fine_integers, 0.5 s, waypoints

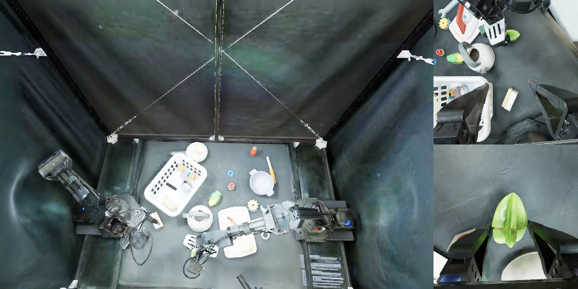R -141 74 20, -9 22 -97, 33 93 18, 54. L -99 239 227, -8 -58 -81, -83 48 -27, 61. Camera -228 1 1248, 45 0 -89, 2 -100 1
-14127,7376,2030,-4958,-29595,-3052,5430,-9909,23917,22706,12464,-23839,7161,6118

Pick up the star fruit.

-14029,7383,2213,-4958,-29608,-3026,5208,-9917,23921,22712,12442,-23854,7156,6120
